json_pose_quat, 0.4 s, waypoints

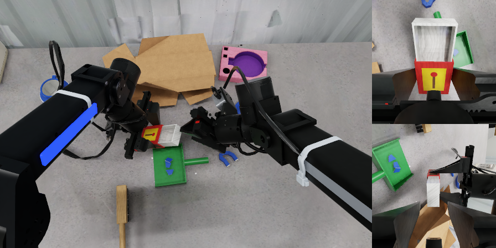R 344 -63 187, 26 72 -65, 23 60 76, 42. L 375 20 114, -14 -39 -91, -94 33 1, 52. Camera 139 -20 740, 38 -6 -92, -12 -99 1
{"right": {"position": [0.344, -0.063, 0.187], "rotation": [0.069, 0.161, 0.893, 0.415], "gripper": 0.042}, "left": {"position": [0.375, 0.020, 0.114], "rotation": [0.177, 0.567, -0.795, 0.121], "gripper": 0.052}}

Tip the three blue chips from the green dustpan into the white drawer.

{"right": {"position": [0.339, -0.078, 0.163], "rotation": [0.127, 0.006, 0.898, 0.420], "gripper": 0.044}, "left": {"position": [0.348, 0.079, 0.089], "rotation": [0.105, 0.615, -0.778, 0.077], "gripper": 0.045}}
